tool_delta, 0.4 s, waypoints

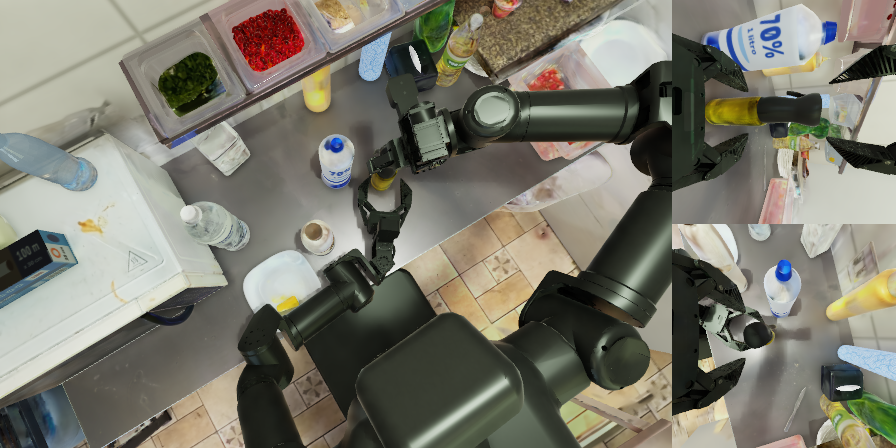R 140 785 273, -4 99 16, 96 0 28, 85. L 137 922 287, 9 17 98, 100 0 -10, 80. Camera 1006, 0 99 16, 100 0 0

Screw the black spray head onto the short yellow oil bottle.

R515507500514501419499 L499499500500499499499
